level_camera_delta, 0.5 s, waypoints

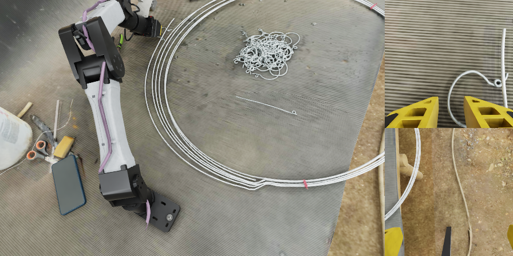R 414 262 26, 22 89 40, 87 0 -50, 94. L -284 552 719, 23 80 55, 92 0 -39, 22. Camera 568, -21 87 44, 97 24 0

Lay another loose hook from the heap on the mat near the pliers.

R500500500 L514437490500500499501
